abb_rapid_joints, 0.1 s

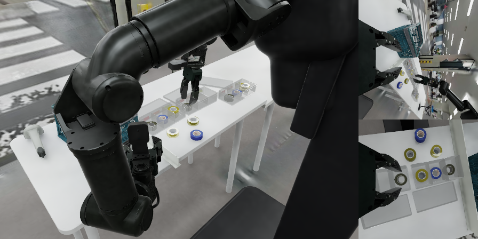R joints 84 -163 -44 -69 -72 27 20, 472 -118 46, 4 17 -99, 98 -21 0, 60. L joints 131 104 48 -81 37 -77 28, 253 311 174, 79 -55 -26, -57 -82 1, 61. Camera -291 667 709, 59 -56 -58, -69 -72 0
T_ROB_R: MoveAbsJ [84.5,-163.3,-44.4,-69.4,-72.5,27.4,19.5], vmax, fine, tool0;
T_ROB_R: g_MoveTo 59.6;
T_ROB_L: MoveAbsJ [131.3,104.3,48.0,-81.4,37.5,-77.1,27.7], vmax, fine, tool0;
T_ROB_L: g_MoveTo 60.6;

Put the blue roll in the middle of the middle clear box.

T_ROB_R: MoveAbsJ [84.5,-163.4,-44.4,-69.3,-72.4,27.4,19.7], vmax, fine, tool0;
T_ROB_R: g_MoveTo 68.2;
T_ROB_L: g_MoveTo 60.3;
